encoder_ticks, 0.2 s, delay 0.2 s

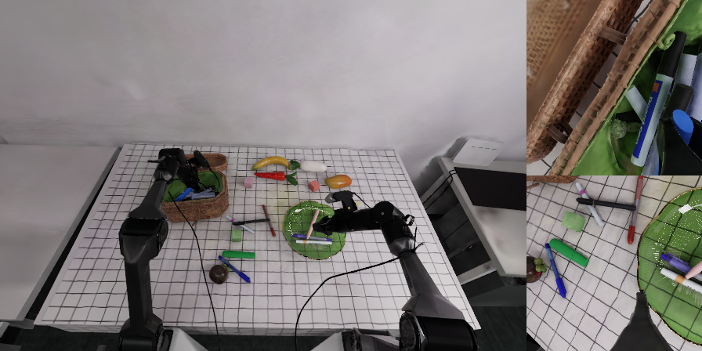R joints -4 79 -61 39 64 -39, 300 -192 201, 29 53 -80, 44 -81 -38, 44. L joints 1 128 -120 -6 70 50, 517 264 107, 24 -9 -97, -75 -64 -13, 11. Camera -65 10 894, 63 -2 -78, 1 -100 3
1997,2949,1357,2489,2772,1602,44,2056,3507,688,1985,2847,2617,11

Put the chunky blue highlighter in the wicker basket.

1991,2952,1366,2466,2765,1604,45,2067,3522,671,2002,2835,2645,0
